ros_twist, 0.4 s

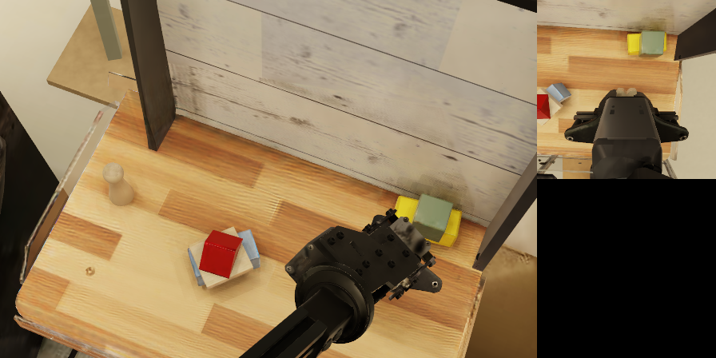R 303 -80 78, 28 1 -96, 6 -100 0, 24. Camera 61 -79 771, 38 15 -91, 37 -93 0

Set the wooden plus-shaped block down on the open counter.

twist: {linear: {x: -0.051, y: 0.014, z: -0.066}, angular: {x: 0.01, y: 0.03, z: 0.00}}
gripper: {position: 0.013}
